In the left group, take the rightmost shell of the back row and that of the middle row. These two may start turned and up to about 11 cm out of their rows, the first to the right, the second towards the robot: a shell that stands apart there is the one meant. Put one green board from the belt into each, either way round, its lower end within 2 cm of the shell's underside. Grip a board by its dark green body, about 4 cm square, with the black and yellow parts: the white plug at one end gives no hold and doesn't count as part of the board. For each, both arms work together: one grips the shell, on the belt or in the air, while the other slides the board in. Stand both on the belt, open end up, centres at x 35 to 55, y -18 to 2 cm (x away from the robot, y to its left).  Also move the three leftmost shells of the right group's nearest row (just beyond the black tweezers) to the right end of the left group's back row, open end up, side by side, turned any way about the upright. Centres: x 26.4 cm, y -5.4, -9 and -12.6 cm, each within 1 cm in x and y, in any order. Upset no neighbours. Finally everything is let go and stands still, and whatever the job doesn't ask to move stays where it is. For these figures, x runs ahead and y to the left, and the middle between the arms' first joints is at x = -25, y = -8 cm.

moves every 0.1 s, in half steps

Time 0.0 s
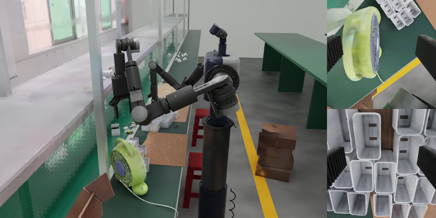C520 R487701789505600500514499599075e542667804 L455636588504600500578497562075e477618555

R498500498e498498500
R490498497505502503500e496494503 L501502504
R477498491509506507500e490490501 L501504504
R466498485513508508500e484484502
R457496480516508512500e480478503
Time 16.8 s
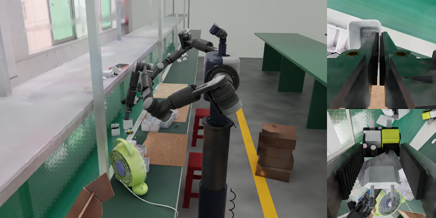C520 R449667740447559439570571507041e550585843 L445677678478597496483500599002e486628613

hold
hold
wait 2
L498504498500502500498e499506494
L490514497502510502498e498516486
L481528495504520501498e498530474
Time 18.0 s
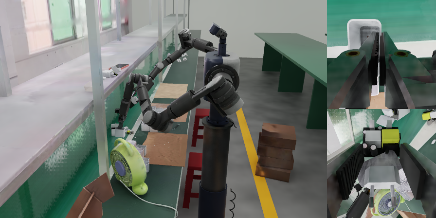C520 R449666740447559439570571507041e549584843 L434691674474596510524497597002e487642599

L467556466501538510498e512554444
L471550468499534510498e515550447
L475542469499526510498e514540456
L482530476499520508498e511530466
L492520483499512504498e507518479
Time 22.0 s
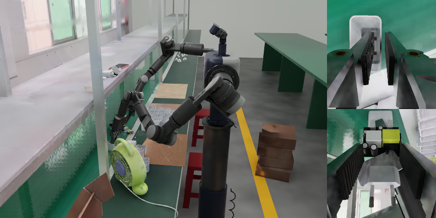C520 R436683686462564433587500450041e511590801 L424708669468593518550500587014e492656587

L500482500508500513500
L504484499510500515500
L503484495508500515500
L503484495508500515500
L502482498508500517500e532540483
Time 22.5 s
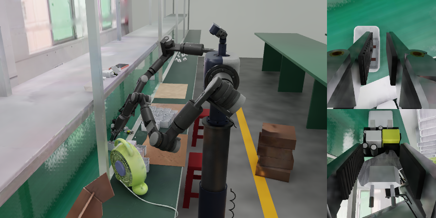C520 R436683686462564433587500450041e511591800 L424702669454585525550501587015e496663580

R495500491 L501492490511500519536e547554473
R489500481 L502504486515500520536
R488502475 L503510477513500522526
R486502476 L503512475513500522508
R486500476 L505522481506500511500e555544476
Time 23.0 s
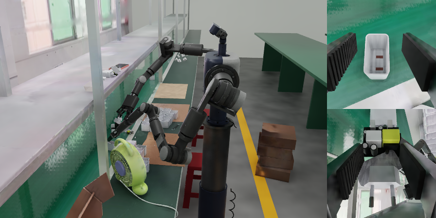C520 R433684683462564434587500450041e509592796 L423702665439571535550501587050e508675570

R488500473 L510530486e543532502
R488502473 L510526499
R488502473 L508524497
R486502476 L506526497
R486504476 L504526497e527518504
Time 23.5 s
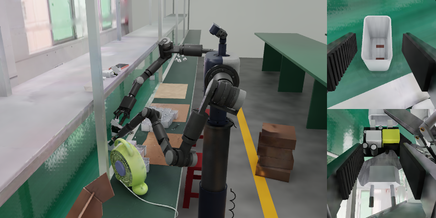C520 R429684677462564434586500450041e507593790 L424708664438571535550501587050e514680570

R488504473 L503526495e527518506
R488504475 L506524499
R494502483 L504514499
R494504485 L502514500
R492506485 L500516500
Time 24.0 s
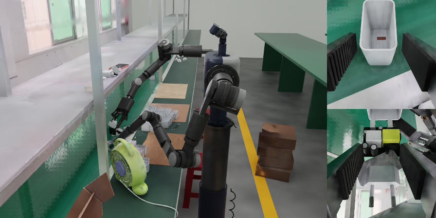C520 R426685672462564434586500450041e506595785 L425712664438571535550501587050e518682570

R494506485 L502516498
R494506485 L502508498500500500474e517510506
R494508487 L500504500500500500474e516508510
R496508486 L502502502502500500482
R496506488
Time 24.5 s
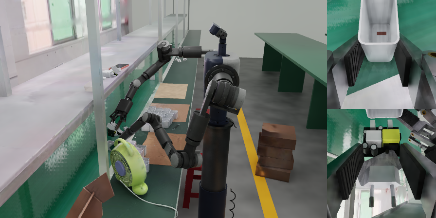C520 R424686669462564434586500450041e505598782 L425714663438571535550501587029e520683571

R497506492 L500502500500500500495
R497508492e500518498 L500500500500500500495
R499508494 L500500500500500498505
R499506494
R499506494
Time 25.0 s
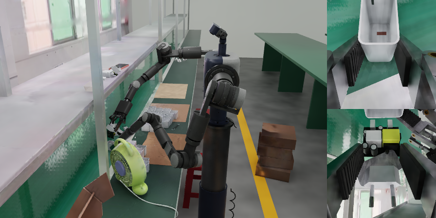C520 R424688668462564434586500450041e505601781 L425714663439571535550500587029e520683571

R499506496 Le509506505
R499506496 Le509506507
R500506498
R502504498
R500504498
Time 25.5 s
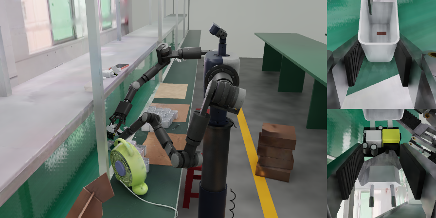C520 R423689667462564434586500450041e505602780 L425714664439571535550500587030e521684572

R500506498
R500506498
R502504498
R502504498
R500506498
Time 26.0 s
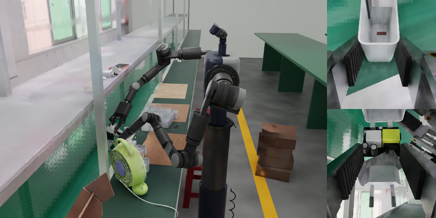C520 R423690667462564434586499450041e504603780 L425714664439571535550500587030e521684572

R500506498
R502506498
R502504498
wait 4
R500502498
R500504498
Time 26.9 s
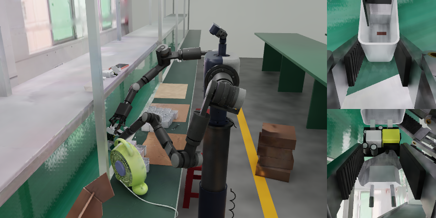C520 R423692667462564434586499450041e504604780 L425714664439571535550500587030e521684572

R499504496502500502490
R499502496
R501502496500498502490
R501504496
R501504496500500502490
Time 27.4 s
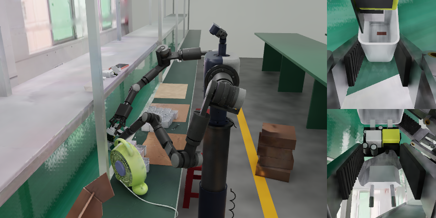C520 R423692665461564434587501450041e504604778 L425714664439571535550500587030e521684572

R500504498
R502504498502498502490
R501502496
hold
hold
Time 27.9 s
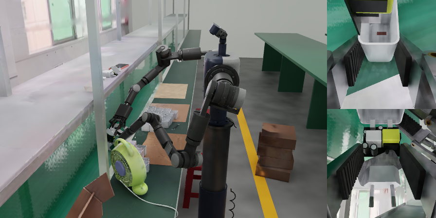C520 R424693665461564434587503451041e504605778 L425714664439571535550500587030e521684572

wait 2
R500502502
R503502504
R501506504
R500514502
R500518500
R500516500
R500510500
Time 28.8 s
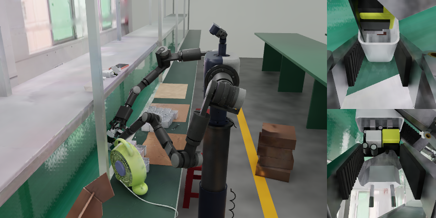C520 R424696665461564434587503451041e504607778 L425714664439571535550500587030e521684572

R500510500
R500510500
R500510500
R500510500
R500510500
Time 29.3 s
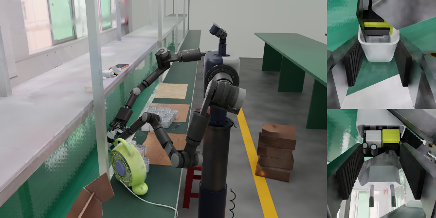C520 R424699665461564434587503451041e504609778 L425714664439571535550500587030e521684572

R500510500
R500508500
R500508500
R500506500
R500506500
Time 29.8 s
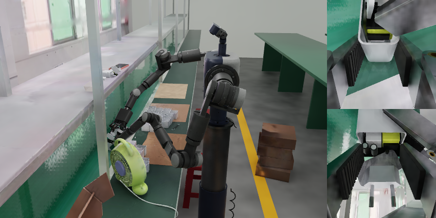C520 R424701666461564434587503451041e505611777 L425714664439571535550500587030e521684572

R500504500
R500504500
R500506500
R502504500
R502504498
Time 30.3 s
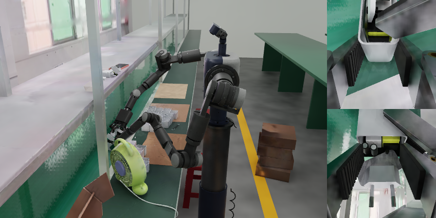C520 R423702666461564434587503451041e505612777 L425714664439571535550500587030e521684572

R500504500
R500504500
R500504500
R500504500
R500506500
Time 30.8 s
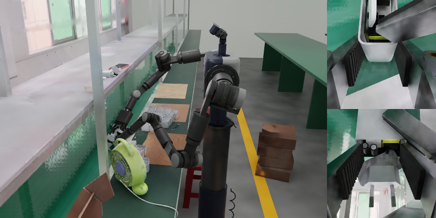C520 R424703666461564434587503451041e505613777 L425714664439571535550500587030e521684572

R500506500
hold
hold
hold
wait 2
R500500500500500500521
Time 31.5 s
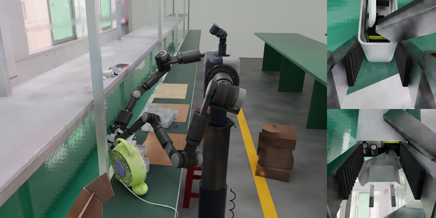C520 R424704666461564434587503451041e505614777 L425714663439571535550500587030e521684572

R500498500500500500521
R500498500500500500518 L500500500500500500524
R500500500500500500506 L500500500500500500524
L500500500500500500519
L500500500500500500505
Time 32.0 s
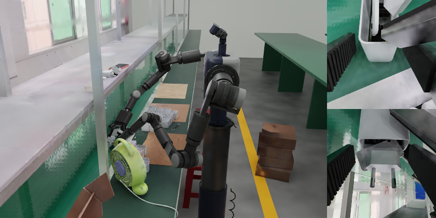C520 R423703666461564434587503451059e505612778 L425714663439571535550501586052e520683573

R513476518 L518474487492500489500
R525450537 L537450477486500476500
R525438549 L532424481486500476500
R527438549 L526418482486500476500
R529438546 L522416487486502476500
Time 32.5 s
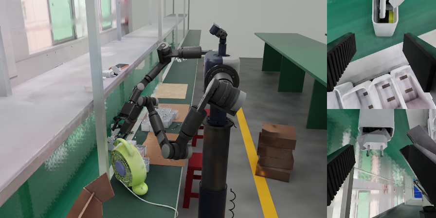C520 R431691673461564434587502451059e506600788 L435702656457587524549501587052e508674580

R531436544 L516414486486502476500
R516460528519470534515 L505444495492500487500e446444520
R502486512538440565515 L495474505e471472494
R498498502540434569511 L496498499
R498500500540432569500
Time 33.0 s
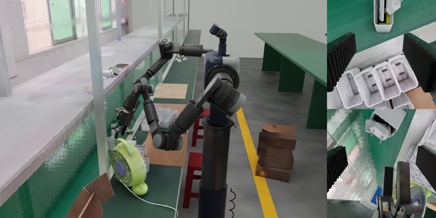C520 R434685678461564434589545491073e509595795 L436693656464591520550501587052e499665584

R498498500540432569500
R498498500540434569500
R498498500540434569500 Le490490483
R500500500540434569500 Le487490482
R500498500540432569500 L497498494
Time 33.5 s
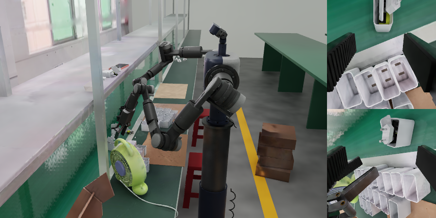C520 R434685678460564434515575564073e510603798 L436693656465591520550501587052e497664582

R500498500542432569500
R498500500540434569500
R500500500540432569500
R500500500540434567500
R500500500540434567500 Le492492487
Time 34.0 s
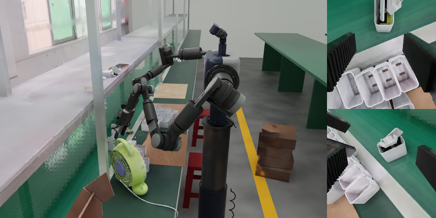C520 R434685678461564434430525567073e511609800 L436693656465591520550501587052e497663582

R500498500521462537500 Le492492487
R500500500503494506500
hold
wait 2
R506506517e508510515
R523526559504496499500e532544552
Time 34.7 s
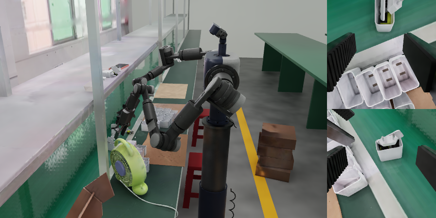C520 R436686681462565434421514559073e514613804 L436693655465591519550501587052e496662581

R537550620510492501500e563578590
R542562670514494502500e595592614
R543564700519498503500e611584615
R537556691521500505500e607562596
R525540636517502504500e575534560
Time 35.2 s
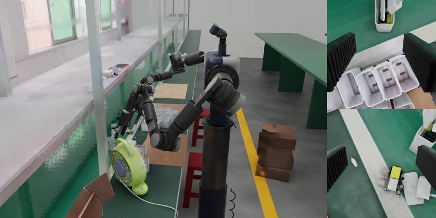C520 R446700722462573443417501556073e534630826 L436693655465591519550501587052e496662581

R510518559506502499500e532512526
R502504514
hold
hold
hold
R497508496502486500500
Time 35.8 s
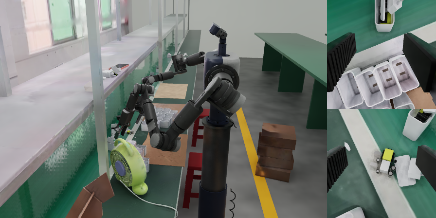C520 R447702726464575444416499554073e537632828 L436693655465591519550501587052e496662581

R495518493502472500500
R490522489500470498500
R490522489500472498500
R492522489502472498500
R492522489502470498500
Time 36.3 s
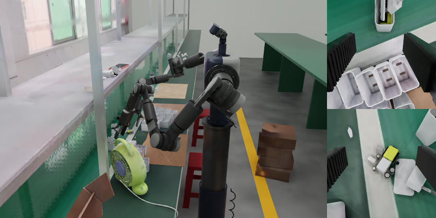C520 R446707725480576438405499531073e532636821 L436693655465591519550501587052e496662581

R492520487500468500500
R492520489500470500500
R492522489500482498500
R492522489500492498500
R497522492
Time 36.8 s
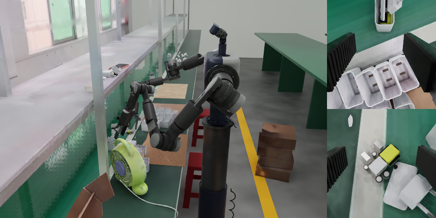C520 R444714724494577436400500509073e524638809 L436693655465591519550501587052e496662581

R499522494
R501514496500500500474
R500506498500500500474
R500502500500500500481
R500500500500500500488
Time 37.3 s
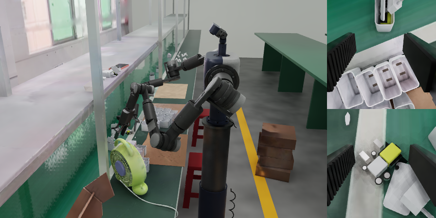C520 R444716723494576436400500509060e524639808 L436693655465591519550501587052e496662581

R500500500500500500488
R500500500500500500488
R500498500500516500490
R498496500500530500490
R505500505502532500490
R503502506502534500490
R503502504500534500490
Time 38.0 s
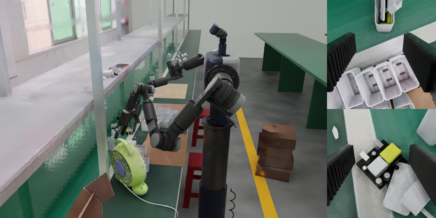C520 R443715722476576440407500537060e530639817 L436693655465591519550501587052e496662581

R503502506500532500490
R505502503500532502490
R502502502502532502490
R503502504502532500490
R500500502500532502490
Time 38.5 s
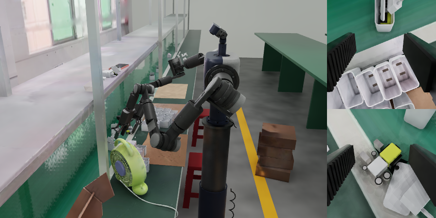C520 R442716723458576451425501566060e534636822 L436693655465591519550501587052e496662581

R502500500500516502515
R506498497502500502515
R500498500500500500513
R500498500500500500505
R501492506500486500500
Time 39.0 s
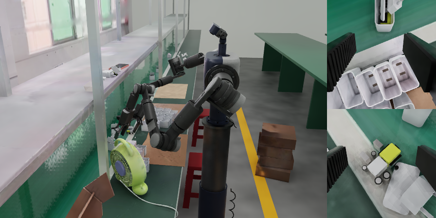C520 R444715722457576452425500566072e534635823 L436693655465591519550501587052e496662581

R502484512500472500500
R497482523500472498500
R497482519500470498500
R495482519498470500500
R496482517498470500500
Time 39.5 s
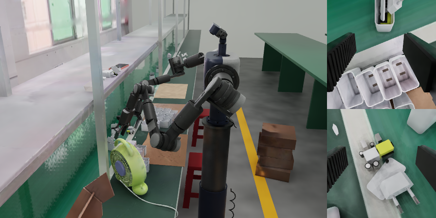C520 R444711728473577442409499541072e533635822 L436693655465591519550501587052e496662581

R497482519500470500500
R496480515500470500500
R496480515498470500500
R496480515498468500500
R496480515500470498500
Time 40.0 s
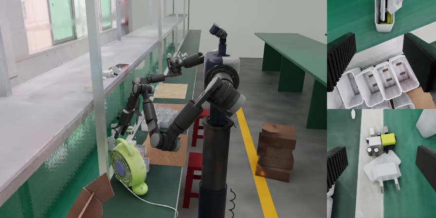C520 R445708733493577437401500511072e527634816 L436693655465591519550501587052e496662581

R496478513500470498500
R495484505500482500500
R493492495
hold
hold
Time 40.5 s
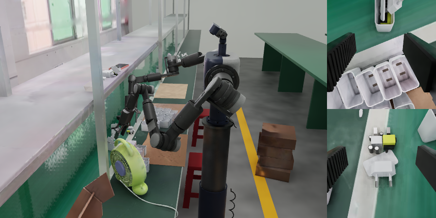C520 R445705734500577436400500500072e522631810 L436693655465591519550501587052e496663582

hold
L514504502499496496500e503504508
L553514503498486486500e514510528
L596518505495478477500e525518551
L624514505492472473500e534520570
L626506504490472475500e537518574
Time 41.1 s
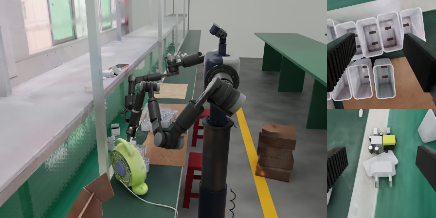C520 R445705734500577436400500500072e522631810 L456696653478597508531499595052e500665590

L607498503491476479500e533514564
L569496502494486487500e522508543
L527496504e510504517
L507498503
hold
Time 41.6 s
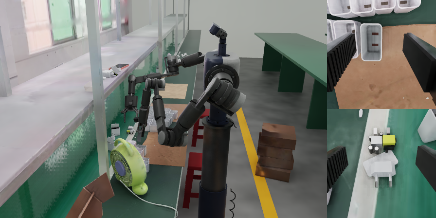C520 R445705734500577436400500500072e522631810 L468696654485599503523501597052e505667598

hold
hold
R499510496500500500492 L502512502500500500467
R498518488500500500492 L502520502500500500467
R500522486500500500493 L504526499500500500476
R502522486 L502526500e494504475
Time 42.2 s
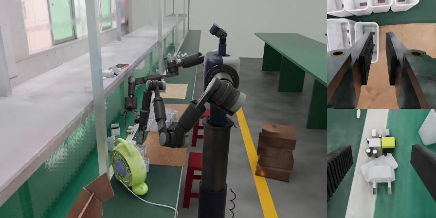C520 R444708731500577436400500500064e521633809 L469699655485599504523500597016e506669597

R502524488 L502526500500500500505e490502473
R500524488 L497526494
R500524488 L499526496
R503524490 L502526498
R503526493 L502526498
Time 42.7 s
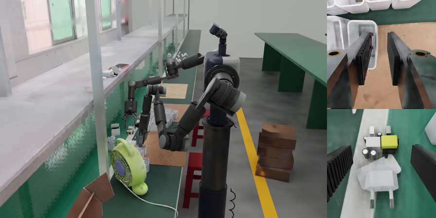C520 R444714729500577436400500500064e521635806 L469705655484599504523500597018e506670593

R501526496 L500526498
R500514498500500500489 L500518498498500500482
R500500502500500500489 L502506498498500500482
R501494504500500500467 L502500498500500500490
R499494506500500500476 L500500500
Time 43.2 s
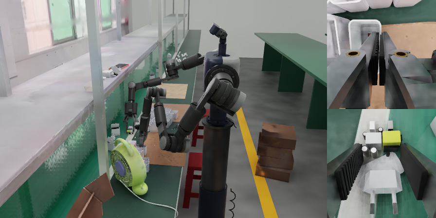C520 R444716728500577436400500500042e521636805 L469708655484599503523500597001e507671592

R501496504500500500486
R500498502500500500488
R500488502500500500488 L502488500
R500478500500500500488 L504474501
R498454498496512503490 L503464504
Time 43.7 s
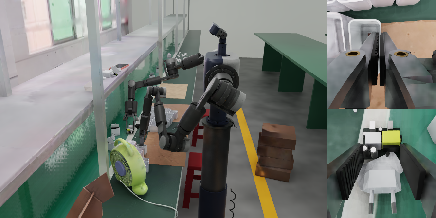C520 R445714729500577436400500500041e521635806 L469706654484599502523501597002e506671592

R495434497492524503490 L499460504e477476509
R500432498490526503490 L495458505e475472508
R499434492490526503490 L490458503
R498436484492526503490 L491458507
R497436478492526503490 L491458509
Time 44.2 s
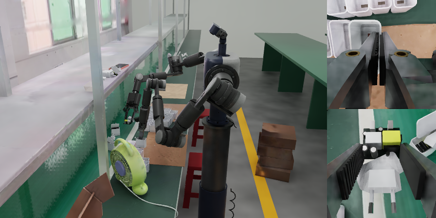C520 R443694724480570432404500528041e530632821 L468695655484599503523501597002e501664596

R496438470493526505490 L489458510
R495442466493526505490 L487458510e469462506
R496444460490526503490 L484458512e464456503
R494446456490524503490 L480456513
R498470474480544471490 L487474508
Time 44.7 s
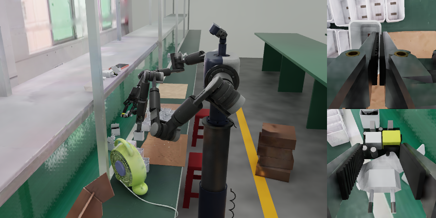C520 R441680714462564433416507554041e533628826 L465685658484599503523501597002e495656598

R503490492465562438490 L497490505
R500498502460566431490 Le484486484
R500500502460568431490 Le481484480
R500502502460568431490 L493500493
R500500500460568431490 L495500497
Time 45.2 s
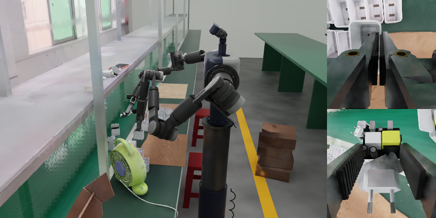C520 R441679714461564434489569572041e532625827 L465684658484599503523500597002e492653597

R500500502460568429490
R500500502460566431490
R498500500460568431490 Le488490490
R500500500462568431490 Le488488488
R500500502460566431490 L497500496
